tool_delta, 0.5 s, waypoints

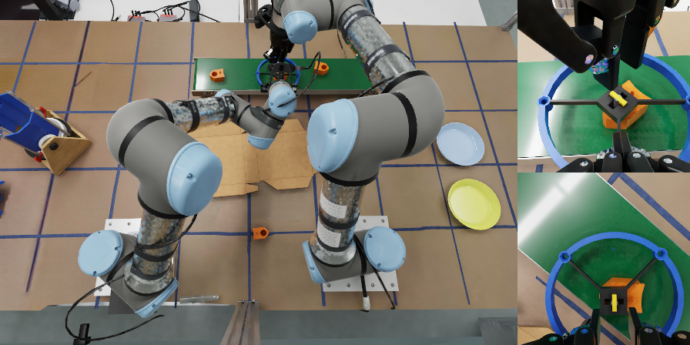R 80 814 679, 0 100 -1, 73 0 68, 28. L 81 868 629, 3 69 72, 100 -2 -2, 3. Camera 987, 1 95 31, 100 -1 0

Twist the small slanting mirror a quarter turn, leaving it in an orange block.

R498501517500500501500 L501500500500500500497
